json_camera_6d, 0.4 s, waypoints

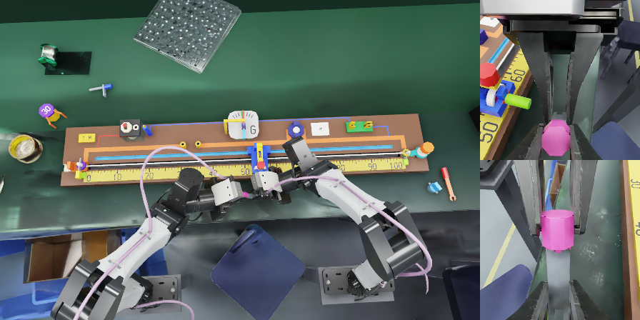R 43 100 983, -81 38 44, -24 -91 34, 13. L 3 97 946, 87 -6 49, 26 91 -34, 16. Camera 1084, 0 -27 -96
{"right": {"position": [0.043, 0.100, 0.983], "rotation": [-0.529, -0.172, -0.831, -0.241, -0.908, 0.342], "gripper": 0.013}, "left": {"position": [0.003, 0.097, 0.946], "rotation": [0.426, -0.419, -0.802, 0.255, 0.906, -0.338], "gripper": 0.016}}

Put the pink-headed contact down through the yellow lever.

{"right": {"position": [0.043, 0.100, 0.983], "rotation": [-0.529, -0.169, -0.832, -0.242, -0.909, 0.339], "gripper": 0.038}, "left": {"position": [0.003, 0.098, 0.946], "rotation": [0.425, -0.420, -0.802, 0.255, 0.906, -0.339], "gripper": 0.000}}
